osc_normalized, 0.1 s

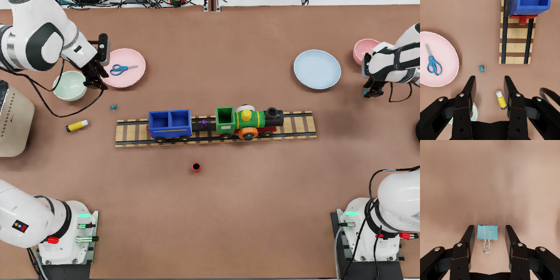R 515 -639 12, 0 0 -100, 99 -17 0, 44. L 427 372 242, 1 -13 -99, -100 -5 0, 43. Camera -94 16 1035, 36 1 -93, -1 -100 -1

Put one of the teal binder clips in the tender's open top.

[-0.002, 0.000, -0.006, 0.001, -0.002, 0.008, 0.91, 0.000, 0.000, 0.000, 0.000, 0.000, 0.000, 0.00]
